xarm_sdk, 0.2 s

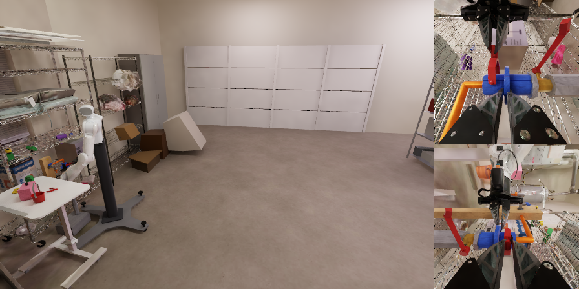R 295 -126 -41, 75 66 0, 1 -1 100, 13. L 364 -65 -67, 28 -96 0, 0 0 -100, 9. Camera -412 2536 1026, -32 -88 -35, -94 35 0
right.set_servo_cartesian([295.1, -125.9, -41.1, 90.1, -0.4, 131.4])
right.set_gripper_position(122)
left.set_servo_cartesian([364.2, -64.7, -67.0, -89.9, -0.1, -163.7])
left.set_gripper_position(87)

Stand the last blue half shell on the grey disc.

right.set_servo_cartesian([307.8, -121.9, -41.1, 89.9, -0.4, 131.4])
right.set_gripper_position(0)
left.set_servo_cartesian([364.2, -64.7, -67.0, -89.9, -0.1, -163.8])
left.set_gripper_position(0)
